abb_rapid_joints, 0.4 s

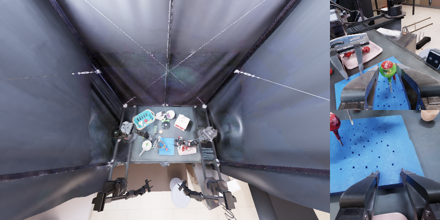R joints 36 14 58 55 -52 -17, -101 -97 29, 15 88 -46, 99 -16 2, 31. L joints -10 16 51 20 -61 -2, -149 22 112, -47 -87 -13, -87 48 -10, 26. Camera -252 44 1246, 44 -3 -90, 0 -100 3
T_ROB_R: MoveAbsJ [35.8,14.2,57.8,55.1,-52.5,-17.2], vmax, fine, tool0;
T_ROB_R: g_MoveTo 30.9;
T_ROB_L: MoveAbsJ [-10.1,16.3,50.8,20.1,-61.3,-2.2], vmax, fine, tool0;
T_ROB_L: g_MoveTo 25.8;

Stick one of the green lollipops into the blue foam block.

T_ROB_R: g_MoveTo 30.5;
T_ROB_L: MoveAbsJ [-10.6,18.5,51.6,19.3,-63.8,-1.1], vmax, fine, tool0;
T_ROB_L: g_MoveTo 8.9;
